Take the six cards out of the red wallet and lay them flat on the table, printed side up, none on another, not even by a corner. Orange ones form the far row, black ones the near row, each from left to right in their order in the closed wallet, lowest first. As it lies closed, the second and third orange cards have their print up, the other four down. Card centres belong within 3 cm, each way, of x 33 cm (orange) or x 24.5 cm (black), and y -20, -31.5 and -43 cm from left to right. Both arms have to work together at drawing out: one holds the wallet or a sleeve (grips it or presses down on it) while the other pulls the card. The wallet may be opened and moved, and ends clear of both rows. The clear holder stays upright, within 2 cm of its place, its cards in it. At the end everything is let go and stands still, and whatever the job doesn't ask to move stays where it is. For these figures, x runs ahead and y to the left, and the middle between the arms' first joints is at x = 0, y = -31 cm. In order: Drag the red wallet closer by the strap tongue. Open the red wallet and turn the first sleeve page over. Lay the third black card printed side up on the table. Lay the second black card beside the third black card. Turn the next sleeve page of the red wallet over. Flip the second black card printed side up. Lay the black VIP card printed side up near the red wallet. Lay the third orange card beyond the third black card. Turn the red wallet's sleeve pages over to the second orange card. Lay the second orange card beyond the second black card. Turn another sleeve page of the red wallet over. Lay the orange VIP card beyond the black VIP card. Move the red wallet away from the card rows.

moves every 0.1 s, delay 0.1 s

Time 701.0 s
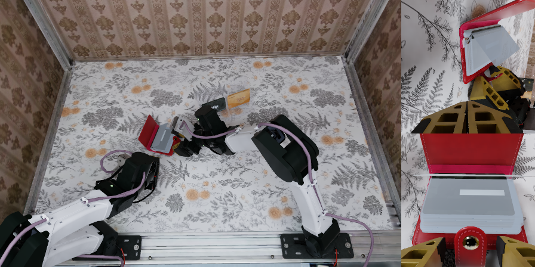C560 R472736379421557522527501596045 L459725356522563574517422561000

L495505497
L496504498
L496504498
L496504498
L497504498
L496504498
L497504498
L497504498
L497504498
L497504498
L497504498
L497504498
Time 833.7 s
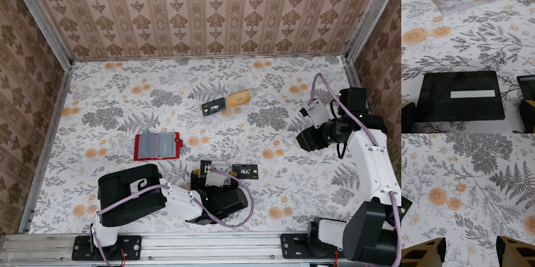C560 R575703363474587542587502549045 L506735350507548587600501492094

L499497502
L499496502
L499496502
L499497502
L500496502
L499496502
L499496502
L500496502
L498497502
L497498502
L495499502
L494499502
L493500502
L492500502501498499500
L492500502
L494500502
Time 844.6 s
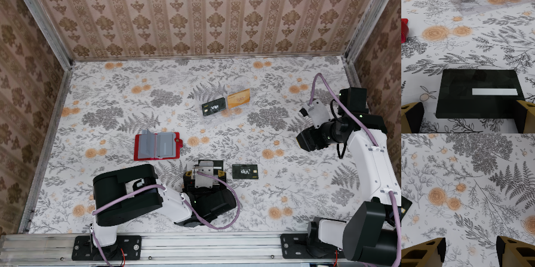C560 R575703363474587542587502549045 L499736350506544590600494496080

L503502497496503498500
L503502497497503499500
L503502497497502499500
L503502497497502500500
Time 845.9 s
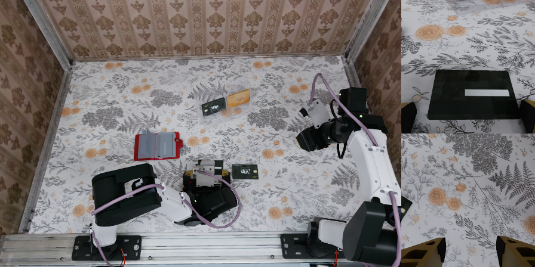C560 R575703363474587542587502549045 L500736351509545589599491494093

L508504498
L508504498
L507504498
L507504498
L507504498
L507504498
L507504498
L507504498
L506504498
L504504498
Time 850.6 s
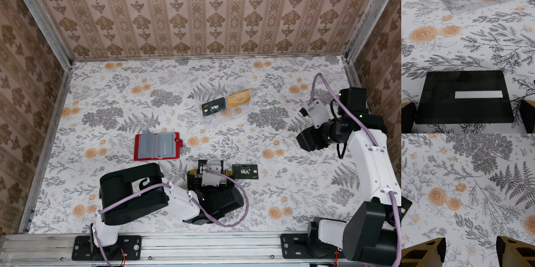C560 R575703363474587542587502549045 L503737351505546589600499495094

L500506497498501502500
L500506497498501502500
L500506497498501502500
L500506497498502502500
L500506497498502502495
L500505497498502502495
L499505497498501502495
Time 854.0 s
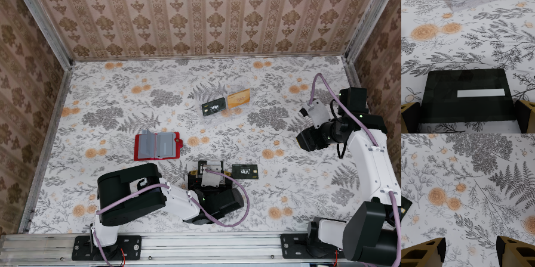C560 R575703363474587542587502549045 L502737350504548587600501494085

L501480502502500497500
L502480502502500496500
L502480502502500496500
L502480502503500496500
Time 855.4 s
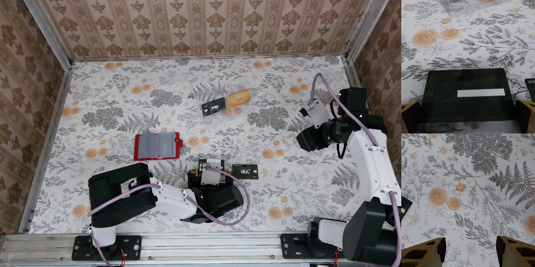C560 R575703363474587542587502549045 L503733350507550587600499492085

L498495503503498500500
L498495503503498500500
L498495503503498499500
L498495503503498499500
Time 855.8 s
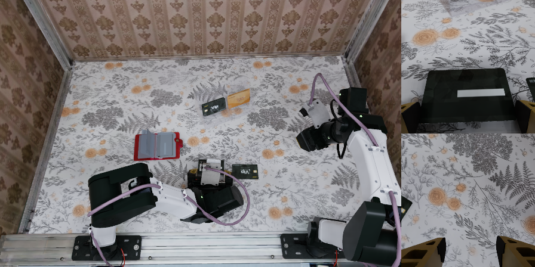C560 R575703363474587542587502549045 L503733350507550587600500492085

L498495503503498499500
L499495503503498499500
L499494503503498499500
L499495503503498499500
L492490501494496499500
L486485498485493499500
L482479496478491498500
L482476497474489496500
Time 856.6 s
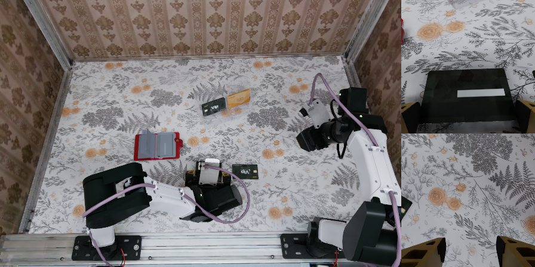C560 R575703363474587542587502549045 L501732348505557582600502493084

L477482494471488498500
L473489490469489501500
L472493487468489501500
L472494485468489499500
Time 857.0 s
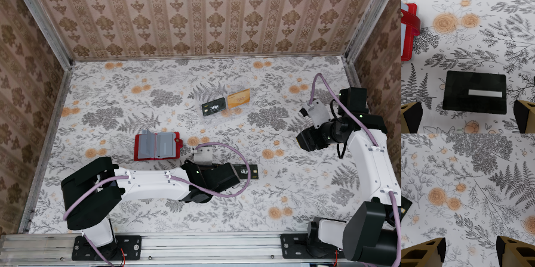C560 R575703363474587542587502549045 L496725348500577564600498503083

L473495484469489497500
L474495483469490495500
L477495483469490493500
L479494484469490492500
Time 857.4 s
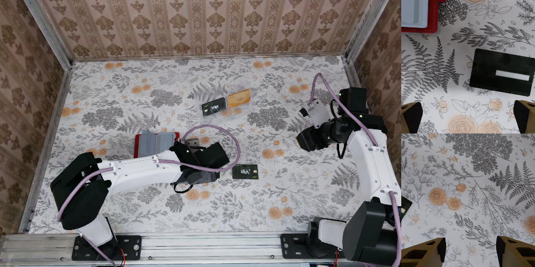C560 R575703363474587542587502549045 L487724345496593537599499514083

L481493484469491492500
L483492483470492492500
L483492482469493492500
L483492482469494492500
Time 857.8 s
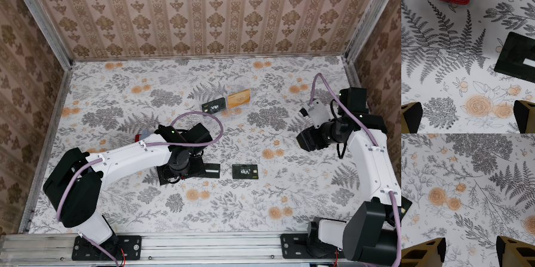C560 R575703363474587542587502549045 L480724342500600509596498526083

L483493482469494492500
L483496481468495492500
L484501480467496491500
L485504480466497490500
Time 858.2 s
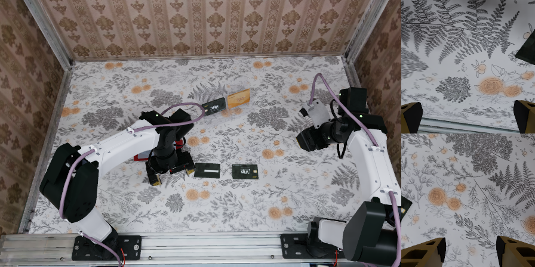C560 R575703363474587542587502549045 L473722339509598482593498535083

L486504480466497488500
L487503480467497487500
L489502481467497486500
L489502480467497486500
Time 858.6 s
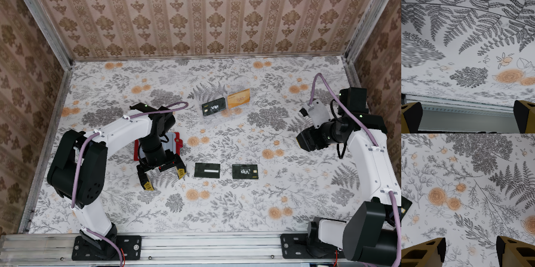C560 R575703363474587542587502549045 L467725336521587456591499541083

L494504482474498489500
L498504484482499492500
L501500486488500495500
L500499486490499497500
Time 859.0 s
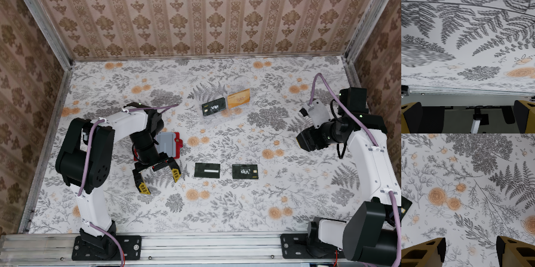C560 R575703363474587542587502549045 L465727334529576442590498543083

L499499487490499499500
L499499488490498500500
L499499489491498501500
L499499489491498501500
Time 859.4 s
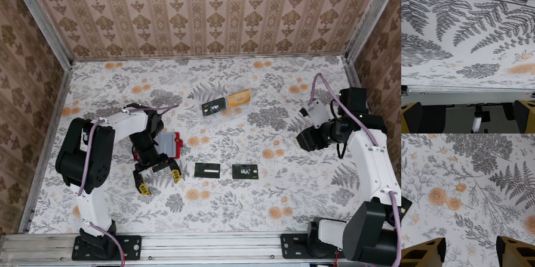C560 R575703363474587542587502549045 L465727333531575441591496542083

L499499489491498501500
L499499490491498501500
L498499490491498501500
L498499490491498501500
L498499490491498501500
L499499489491498501500
L499499489491498501500
L499499490491499501500
L498499491492499501500
L498499491492499501500
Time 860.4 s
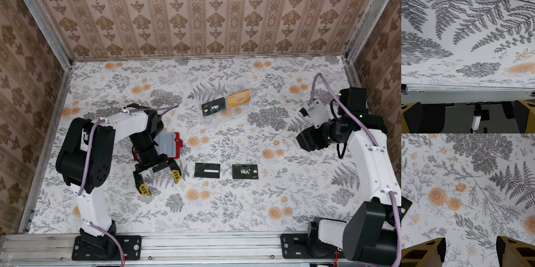C560 R575703363474587542587502549045 L465727332531574440591496542083

L499498492493499501500
L499499492493499501500
L499499492493499501500
L499499492493499501500
L499499492493499501500
L498499492493499501500
L498499492493498501500
L498499492493499501500
L499499492493499501500
R500500500500500500460 L505495496503500505512
R500500500500500500460 L511491500514502509512
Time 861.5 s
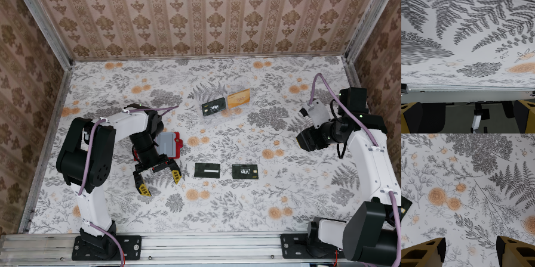C560 R575703363474587542587502549035 L465727332531573439591497542085

R500500500500500500474 L517487506524503512507
L518485513533503514500
L517491520536501515500
L517497525537500515500
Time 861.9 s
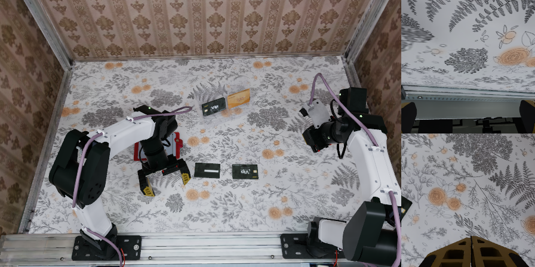C560 R575703363474587542587502549000 L471722331521586454594496533093

R498500500 L519502529539500513500
R497500500 L522503532541500511500
R479503501494508498500 L523503534543501509500
R463506501488517497500 L524503535543501508500
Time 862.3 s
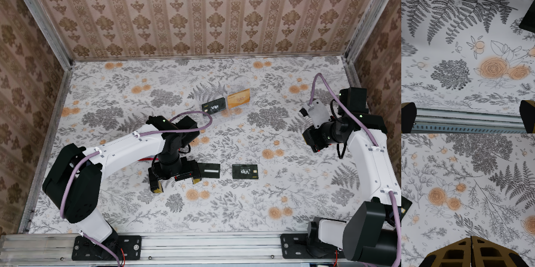C560 R574703363474587541587503549000 L478722333507598482597497524093

R447508501482525495500 L525502536544501506500
R449509503479534493500 L527499537545502505500
R452510503478540492500 L527497538546502504500
R454511500477543490500 L529495538547502503500
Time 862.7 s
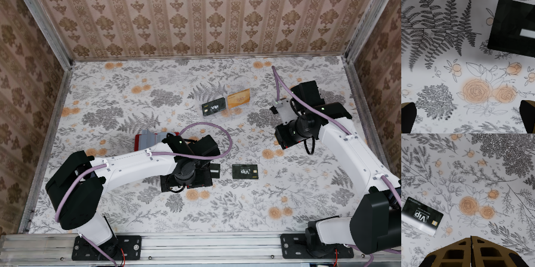C560 R553705364481594529592507538000 L485725336498599516599500512093

R455515497476543491500 L526498537547501500500
R454519496476542492500 L524502535547501497500
R452524493475540495500 L521504532547502494500
R450527490473539496500 L524501530548502491500
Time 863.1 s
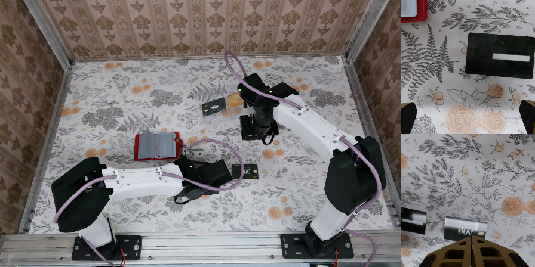C560 R532710367491599512600508505000 L490728340497586551600502502093

R446529489472537498500 L526497529548504488500
R443529487471536500500 L528493527549505487500
R453527483476529500500 L525490525540502487500
R465525480481521498500 L525487522532500486500
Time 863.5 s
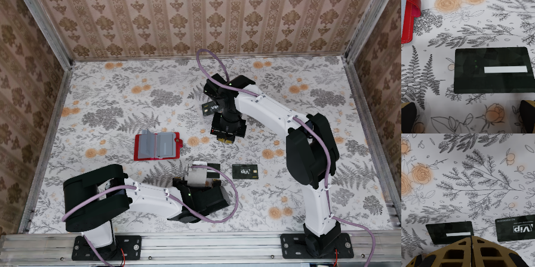C560 R512719368490599493596508472000 L492736343506563577600502492093

R477522479486514497500 L522484518523497486500
R480521483490509496500 L514489513516496489500
R489517487493506496500 L509489510512496491500
R495512492495504496500 L506489508510496493500
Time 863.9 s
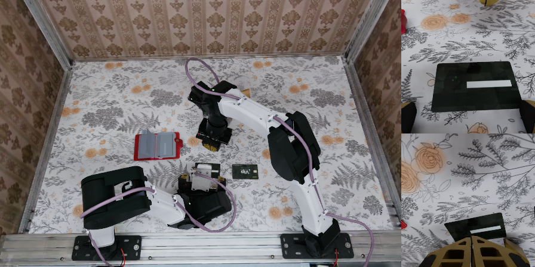C560 R503725364488598484591505460000 L497737346511550586599496489093

R500508496496503497500 L503489507509496494500
R501507497497502497500 L502490506508496495500
R501507497497501497500 L501491506508496496500
R501507497497501497500 L501492506507496496500
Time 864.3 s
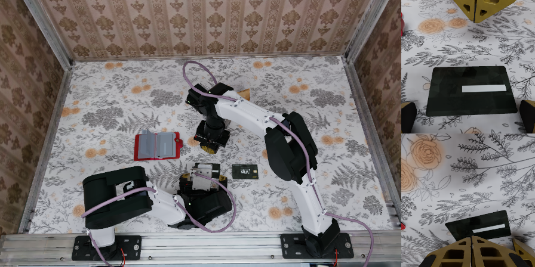C560 R502726363488598483591504458000 L498736347512549586599494489093

R501507497497501497500 L501492506507496496500
R501507497497501497500 L501492505507496496500
R501507497497501497500 L500492505507496496500
R501507497497501497500 L501492505507496496500
R502506497497501497500 L501492505507496496500
R502504496497501498500 L500492506507496496500
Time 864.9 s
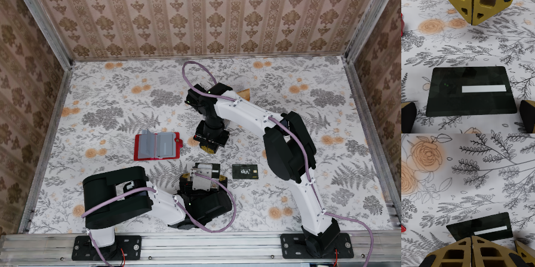C560 R501727364488598483590503457000 L498736347512549587599494489093

R503501496 L500492505507496496500
R503499496 L501492505507496496500
R503499496 L501492505507496496500
R503499496 L501492506507496496500
R503499496 L501492506507496496500
R503499496 L501492505507496496500
R503499496 L501492505507496496500
R503499496 L501492505507496496500
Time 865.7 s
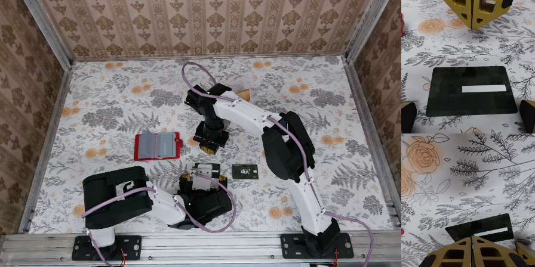C560 R501728363489598482590502457000 L498736347512549587599494489093

R502500497 L501492505507496496500
R501500498 L501492506507496496500
L501492505506497496500
L501493504505497497500
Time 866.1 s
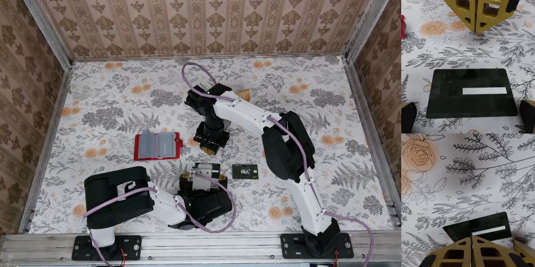C560 R502728363489598481590501457000 L498736347512547588599494490093

L500494503504498497500
L500494503504498498500
L501495503504498498500
L501495503503498498500
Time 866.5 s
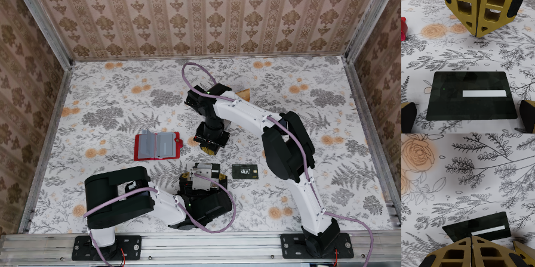C560 R502728363490598481590501457000 L498735348511545588599493491093

L501495502503498498500
L501495502503499498500
L501495502503499498500
R500504496 L501497502503498498500
R499508492 L501499503503498498500
R498512489 L502500503503498498500
R497513489 L502500503502498498500
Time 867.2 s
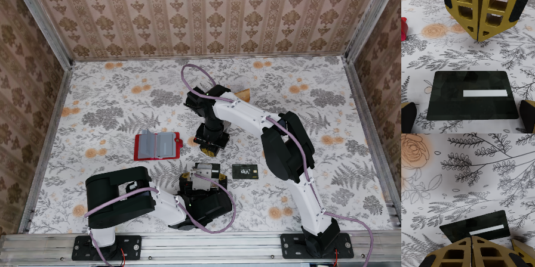C560 R502729361491597479590498457000 L498736348511545588599494491093

R494508496503501502500 L502498503502498497500
R493504500504501503500 L503498503502498497500
R493502503505501504500 L503499503502498497500
R495503501505501504500 L503500503502498497500
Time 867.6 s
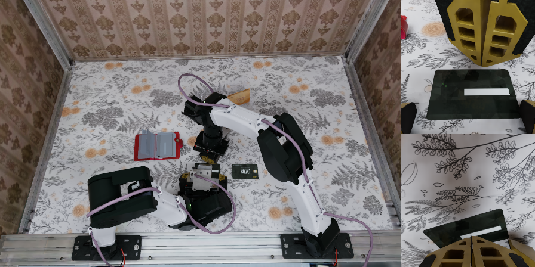C560 R502733357494597476590495457000 L498736348510545589599495491093

R495502502504501504500 L504500503502499497500
R495500504505501504500 L504501503501499497500
R493498507505501505500 L504503502
R495498506505500505500 L504503502
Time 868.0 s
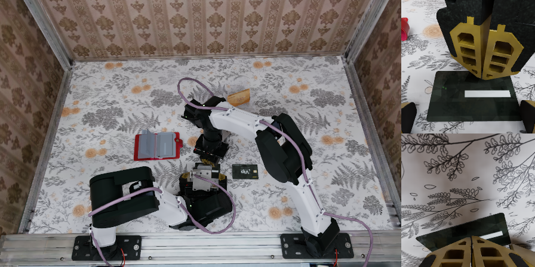C560 R502735355494597476590494457000 L498736348510544589600494492093

R495497506505500504500 L504503502
R496497505504500504500 L504503501
R495495506504500504500 L504503501
R496495506505500504500 L504503501
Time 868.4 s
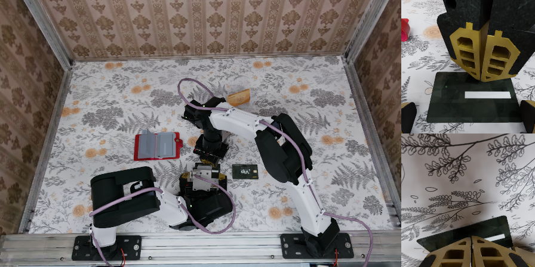C560 R502736356494597476590495456000 L498736348510543590600494492093

R496495506505500504500 L504503501
R496495506504500504500 L504503501
R496495505504500504500 L504503501
R496495505504500504500 L504503501
R496495505504500504500 L504503500
R496495505504500504500 L504503500
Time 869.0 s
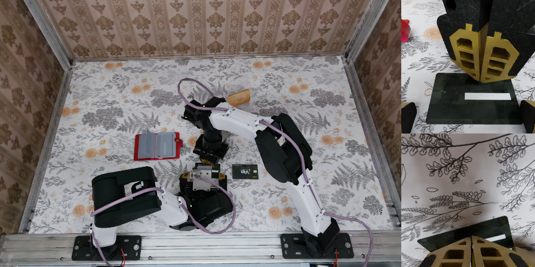C560 R502736356494597476590495456000 L498736349509542590600494493093

R496495505504500504500 L504503500
R496494505504500504500 L504503500
R497493504504500503500 L504503500
R497493504503500502500 L503503500
